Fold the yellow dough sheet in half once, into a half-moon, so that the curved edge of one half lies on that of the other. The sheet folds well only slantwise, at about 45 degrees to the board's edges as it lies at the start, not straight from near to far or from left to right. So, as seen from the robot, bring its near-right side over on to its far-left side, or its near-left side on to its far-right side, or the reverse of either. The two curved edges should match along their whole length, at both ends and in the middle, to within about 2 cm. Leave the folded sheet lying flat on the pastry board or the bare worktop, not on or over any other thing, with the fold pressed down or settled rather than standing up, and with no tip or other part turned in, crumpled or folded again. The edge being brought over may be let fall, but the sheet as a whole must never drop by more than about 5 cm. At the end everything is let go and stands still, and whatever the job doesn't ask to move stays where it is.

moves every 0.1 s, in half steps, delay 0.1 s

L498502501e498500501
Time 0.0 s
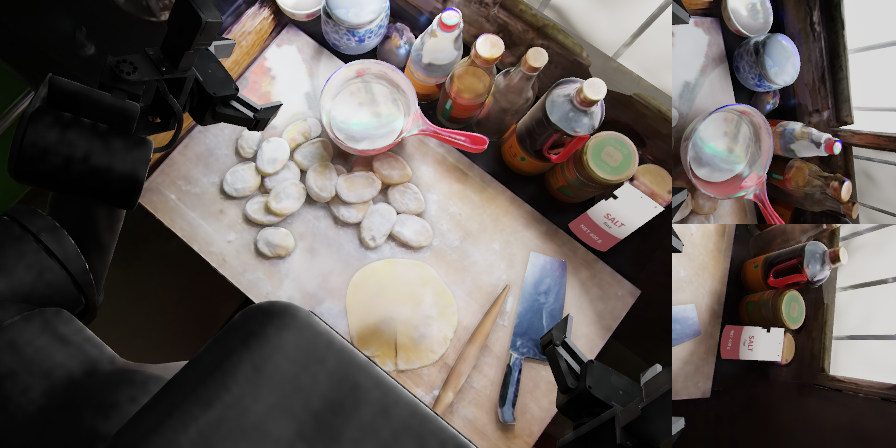C579 R582661251542557571586499450107e522655151 L476665338566560546559497419107e410656244

L489506502501500504500e488496503
L477510506501500509500e474492508
L467516508500500514500e463486513
L455522511501500519500e452480518
L447522514503500522500e441472520
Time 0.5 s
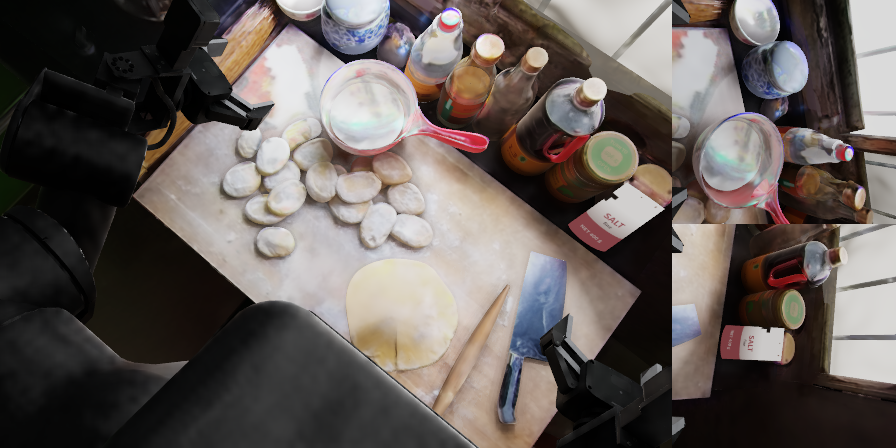C579 R582661251542557571586499450107e522655151 L471667339562564546559501419107e405654246

L436524516503500527500e433464526
L430522518503502529500e426454533
L425518521502504532500e423446539
L423514525504504535500e423436547
L425508528506506537500e424426556
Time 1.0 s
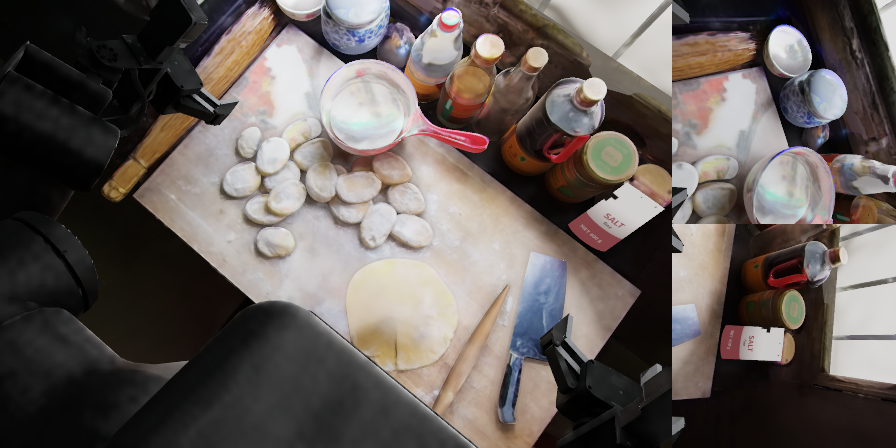C579 R582661251542557571586499450107e522655151 L456672344546575547555517418107e389643254

L426502530505508540500e429416562
L433496533506510542500e439408570
L444490535509514542500e447400576
L457486536509516542500e462396583
L471482536509520542500e477392592
